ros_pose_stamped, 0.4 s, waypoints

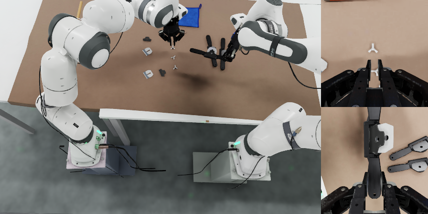R 366 -248 158, -6 24 -97, 96 -25 -12, 24. L 499 5 65, -5 -12 -99, -2 -99 12, 16. Camera -299 25 1114, 37 2 -93, 7 -100 1
right_pose: {position: {x: 0.3656, y: -0.2485, z: 0.1581}, orientation: {x: -0.789, y: -0.601, z: -0.049, w: 0.114}}
right_gripper: {position: 0.0237}
left_pose: {position: {x: 0.4987, y: 0.0054, z: 0.0647}, orientation: {x: 0.998, y: -0.010, z: -0.025, w: 0.062}}
left_gripper: {position: 0.0160}

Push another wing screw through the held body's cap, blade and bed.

right_pose: {position: {x: 0.3873, y: -0.2472, z: 0.1554}, orientation: {x: -0.762, y: -0.627, z: 0.014, w: 0.157}}
right_gripper: {position: 0.0000}
left_pose: {position: {x: 0.5035, y: 0.0019, z: 0.0326}, orientation: {x: 1.000, y: -0.005, z: 0.000, w: 0.000}}
